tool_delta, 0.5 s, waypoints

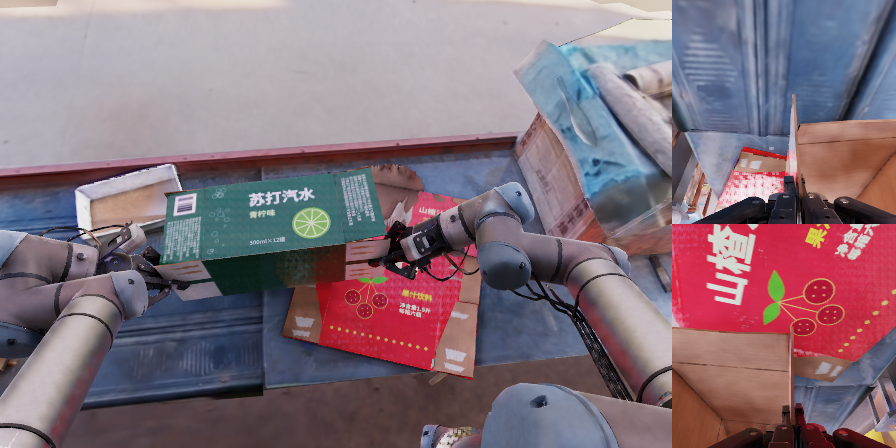R 82 838 373, -76 64 -7, 9 -1 -100, 3. L -313 830 321, 70 70 11, -17 1 99, 3. Camera 995, 0 87 48, 100 0 0

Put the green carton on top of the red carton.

R615514364526500519497 L362581639520500523497
